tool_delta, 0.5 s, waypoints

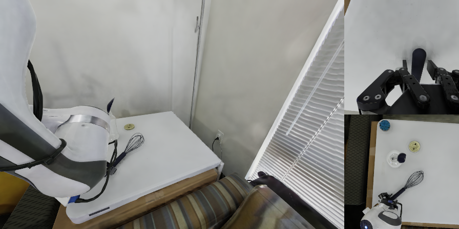R -237 421 323, 13 90 42, -90 -6 42, 44. Camera 440, 2 45 89, 100 -5 0

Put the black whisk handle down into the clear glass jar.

R501502499500500499499
